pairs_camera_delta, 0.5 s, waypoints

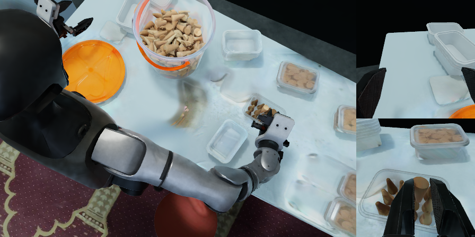R 256 -13 776, 33 -74 58, 93 36 -7, 15. L -278 -304 812, 63 -64 44, 76 62 -19, 82. Camera 828, -1 -23 -97

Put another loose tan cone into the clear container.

R: position x=+1 y=+6 z=+16 rotation rx=-0.4 ry=+0.2 rz=-0.5 grip=-4 | L: position x=+0 y=+0 z=+0
